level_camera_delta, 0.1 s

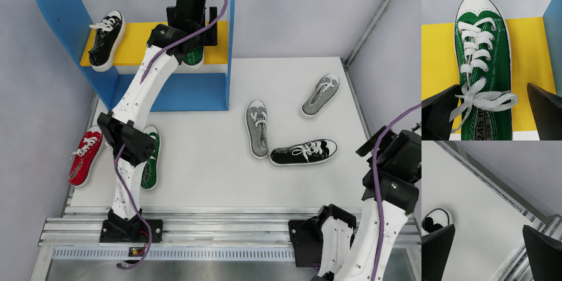R 480 648 276, 66 51 55, 64 0 -77, 86. L -62 521 651, 3 43 90, 100 0 -4, 86. Camera 859, -2 88 47, 100 3 0

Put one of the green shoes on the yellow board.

R500500500 L500496497500501502501
